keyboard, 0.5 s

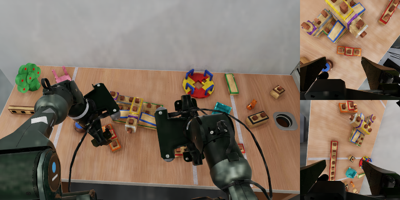R 93 570 309, -8 88 46, -16 -47 87, 99. L -151 637 353, 20 97 15, 53 2 -85, 99. Camera 712, 0 81 58, 100 0 0

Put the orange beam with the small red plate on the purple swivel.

L> d7 f11 s4 e5
